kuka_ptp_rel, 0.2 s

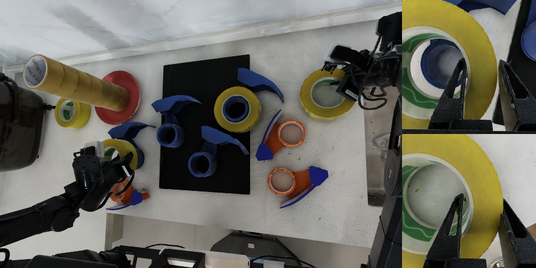R joints -12 129 -99 28 30 -63, 483 -342 38, 27 40 -88, 84 -55 1, 31. L joints -27 86 -27 -18 27 -25, 303 254 117, 57 8 -82, 15 -99 1, 29. Camera 277 -211 719, 12 34 -93, -3 -94 -34

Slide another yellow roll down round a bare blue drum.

R: GRIP(0.0)
L: PTP_REL {A1 -0.12, A2 1.19, A3 0.33, A4 -1.64, A5 0.11, A6 -0.08}
L: GRIP(0.0)
